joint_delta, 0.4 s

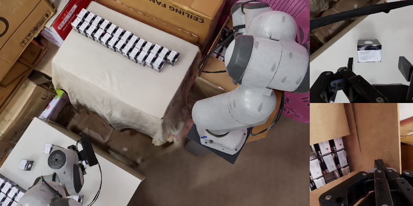R joints -55 -4 -20 -161 67 149 -38, 154 -648 88, 51 -3 -86, 85 -13 51, 0. L joints -5 39 -10 -134 32 171 -97, 436 131 -91, -2 -2 -100, -80 60 0, 72. Camera 124 -16 1362, 11 -18 -98, -86 -51 0

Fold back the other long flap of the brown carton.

R511503508500547508475500 L500500500500500500500499
